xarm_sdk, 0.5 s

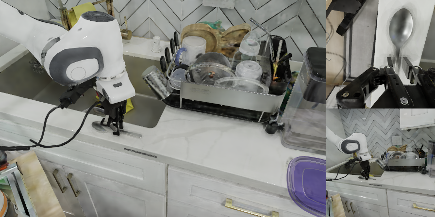R 375 28 257, 0 0 -100, 78 63 0, 25. Camera 171 -470 813, 44 59 -67, 80 -60 0
arm.set_servo_cartesian([374.6, 28.0, 257.0, -179.8, 0.0, 128.8])
arm.set_gripper_position(237)

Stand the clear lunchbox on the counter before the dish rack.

arm.set_servo_cartesian([376.8, 46.4, 310.7, -179.6, -1.5, 133.4])
arm.set_gripper_position(323)
